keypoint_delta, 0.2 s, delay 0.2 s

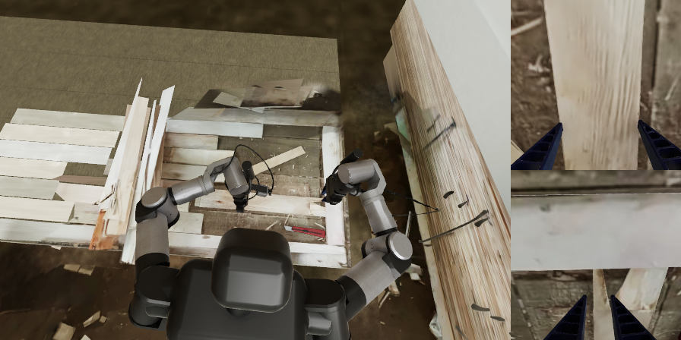R 307 1101 377, -12 99 1, -8 0 -100, 26. L -31 1125 370, 16 99 -1, -8 1 -100, 79. Camera 1141, 1 91 42, 100 -1 0

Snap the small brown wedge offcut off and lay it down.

R503516500499499495500499504 L500500500501500518499500483
